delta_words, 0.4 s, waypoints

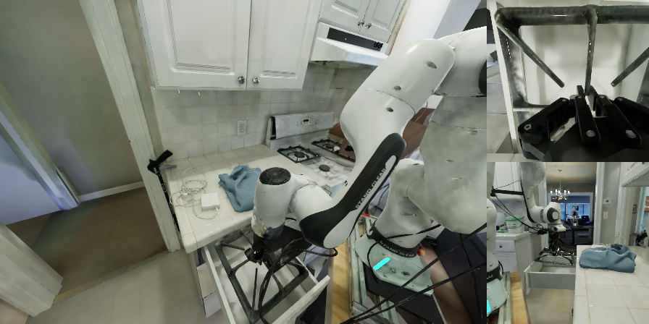R 92 539 278, 3 100 -2, -85 1 -52, 9. Camera 527, 3 50 86, 100 -6 0

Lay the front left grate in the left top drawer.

R left 5 down 86 away 8 tipaway 1 cw 2 tipleft 2 close 9
